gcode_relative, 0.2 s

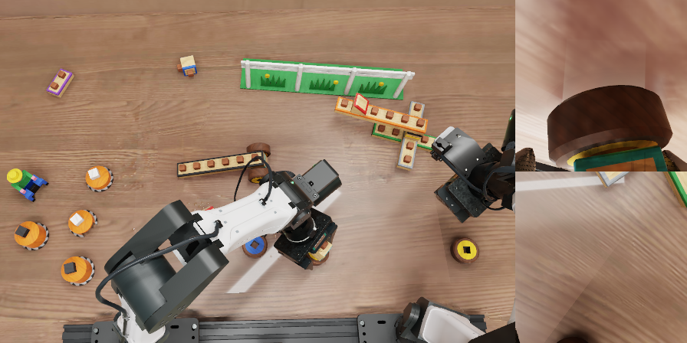R 250 -325 157, 26 1 -97, 62 -77 16, 78. L 150 -81 35, -34 -39 -86, 77 -64 -1, 57. Camera 20 38 903, 33 -1 -94, -2 -100 0

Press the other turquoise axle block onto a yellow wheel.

T1 G91 G1 X-21.6 Y-20.3 Z-4.6 A0.8 B1.9 C-0.1 S77.8
T2 G91 G1 X1.4 Y0.3 Z2.2 A-0.2 B-0.1 C0.1 S57.6
